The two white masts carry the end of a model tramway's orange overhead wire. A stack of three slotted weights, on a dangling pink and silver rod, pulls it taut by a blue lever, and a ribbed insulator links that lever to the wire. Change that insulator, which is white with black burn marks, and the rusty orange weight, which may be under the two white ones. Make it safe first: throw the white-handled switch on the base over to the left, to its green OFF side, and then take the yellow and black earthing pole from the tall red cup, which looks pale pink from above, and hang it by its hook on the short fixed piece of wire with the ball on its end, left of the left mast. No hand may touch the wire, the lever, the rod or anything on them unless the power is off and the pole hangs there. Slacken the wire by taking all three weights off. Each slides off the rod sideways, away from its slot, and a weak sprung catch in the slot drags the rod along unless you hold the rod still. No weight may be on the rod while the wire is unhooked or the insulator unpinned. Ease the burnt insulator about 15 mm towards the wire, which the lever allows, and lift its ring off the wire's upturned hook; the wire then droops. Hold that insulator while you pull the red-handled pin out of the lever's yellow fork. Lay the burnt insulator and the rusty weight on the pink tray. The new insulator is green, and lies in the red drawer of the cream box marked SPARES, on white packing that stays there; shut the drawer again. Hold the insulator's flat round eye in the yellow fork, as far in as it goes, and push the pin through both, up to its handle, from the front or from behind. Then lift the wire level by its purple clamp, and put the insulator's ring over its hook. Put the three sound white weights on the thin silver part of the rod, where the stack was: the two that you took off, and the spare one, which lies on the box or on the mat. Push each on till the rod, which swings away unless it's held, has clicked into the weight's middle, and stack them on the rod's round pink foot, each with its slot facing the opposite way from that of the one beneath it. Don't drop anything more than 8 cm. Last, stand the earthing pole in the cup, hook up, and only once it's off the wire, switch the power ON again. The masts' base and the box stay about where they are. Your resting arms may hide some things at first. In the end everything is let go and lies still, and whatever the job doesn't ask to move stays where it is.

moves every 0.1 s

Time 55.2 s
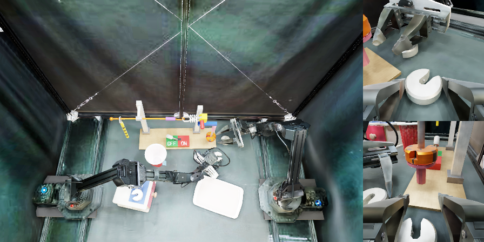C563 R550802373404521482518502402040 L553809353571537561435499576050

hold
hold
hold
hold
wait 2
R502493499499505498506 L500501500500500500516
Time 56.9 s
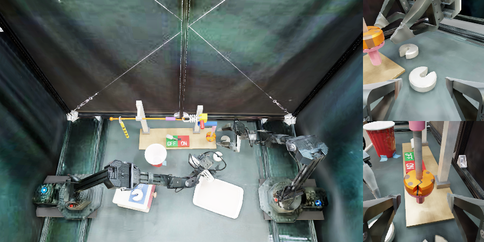C563 R546790371409537516483501401065 L546801348569535563433498574059

R476499502 L476491537508485492484
R475499503 L475495542509484492488
R480499503 L479502535507487495493
R487498503 L485507532505490498494
R492498503 L492508529504492499495
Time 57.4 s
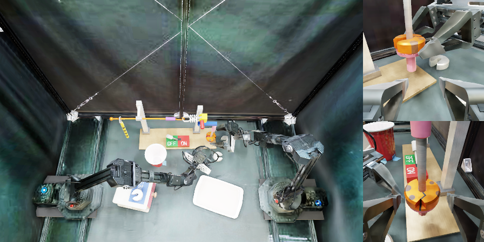C563 R540791371409538516483501401065 L539801361559522578421499561042

R495498504 L496504523503495499500
R495498503 L500501522502496499500
R495498503 L503499520
R495498502 L504498519
R495497502 L502499514
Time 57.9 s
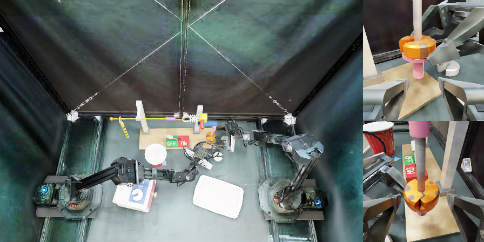C563 R540791371409538516483500401065 L540802367557520580418500558040

R495497502 L501499513
R495497502 L502499512
R495497502 L502499513
R495498502 L502499513
R496498501 L502499513
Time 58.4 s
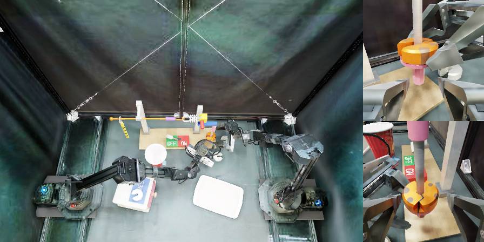C563 R539790372409538516483501401065 L542802370557520580419500558040

R497499501 L502498512
R498499501 L500499510
R498500501 L499498508
R498500501 L498498507
R498500501 L497499507
L497499507
R498499500 L497499507
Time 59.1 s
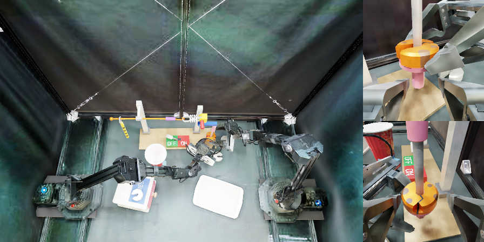C563 R539790372409538516483501401065 L543802371557520580419500558040

L497499507
L497499507
L498498505
L499499503
hold
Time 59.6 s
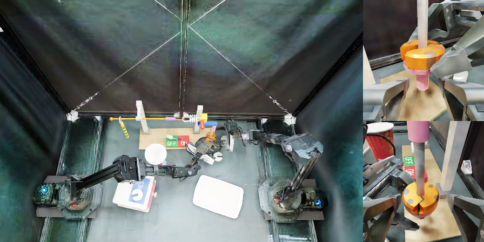C563 R539790372409538516484501401065 L542802373556520581418499557040

hold
hold
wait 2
R500499500500500500472 L500499500501500500466
R500499500500500500472 L500499500501500500466
R500500501500501500483 L500498500501500500479
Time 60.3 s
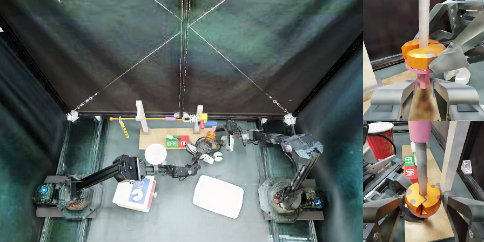C563 R539790372409538516483501401049 L542802373555520581418498557017

R500500500501500500488 L501499499500500500490
R500500500501500500488 L502499498500500499490
R500500500500500500488 L502499496500501499490
L501499497
L502498497
L502499497
L502499497
R506500499 L502499497
R512500497 L502499497
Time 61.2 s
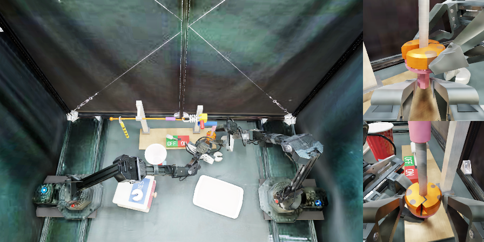C563 R539790372409538515484501401049 L542802373556519581418498557017

R518500496 L501499497
R521500496 L501499497
R519501496 L500500498
R517501496
R514502496
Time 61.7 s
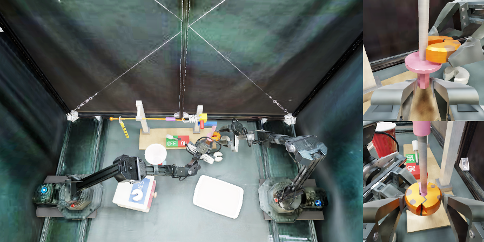C563 R545789371408537515484501401049 L542801373556519581418498557017

R514501497
R514502497
R513501497
R513501497
R511502497
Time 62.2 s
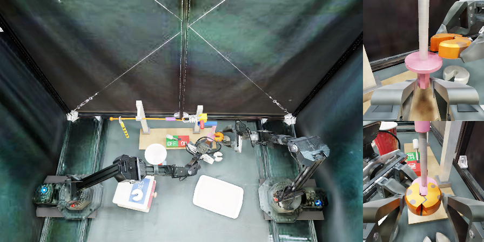C563 R548789370408537515484501401049 L542802373556519581418498557017

R508502498
R506503498
R504502498
R504502498
R504502498
R504502498
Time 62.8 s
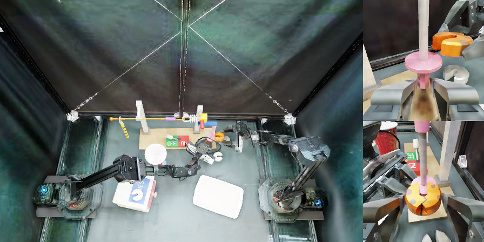C563 R549789370408537515484501401049 L542802373556519581418498557017

R504502498
R504502499
R503501500
hold
hold
hold
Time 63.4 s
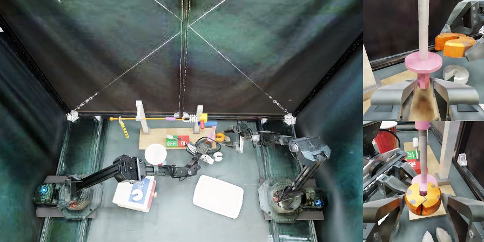C563 R550790370409537516484501401049 L542802373556519581418498557017

R500495491501501501490 L500499500500500500524
R500489482501503503490 L500499500500500500524
R491485474502504505490 L501499500500500500518
R481484470502505506490 L501498500
R475485465502505507490 L501497500
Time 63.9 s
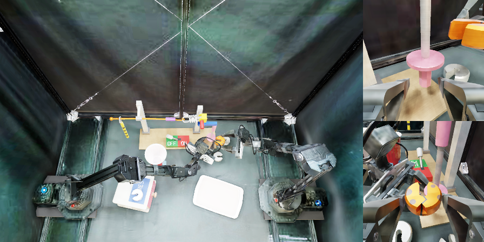C563 R547784362408531523477503403049 L542802373556519581418499557039

R482491476500503505490 L501498500
R485492475500504505490 L496498492
R485492473500506505490 L491498485
R484492470500504505490 L492495483
R486494466499504505490 L491491479
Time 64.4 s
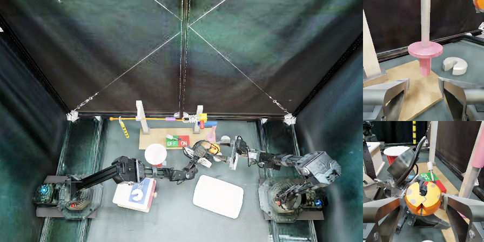C563 R540779350407523529471504405049 L538804369555520581418498557039

R489495467499506505490 L488492477
R489497464498506504490 L491493484
R491499465498506503490 L497493493
R495504468497507501490 L500493499
R497507470496507500490 L500494503
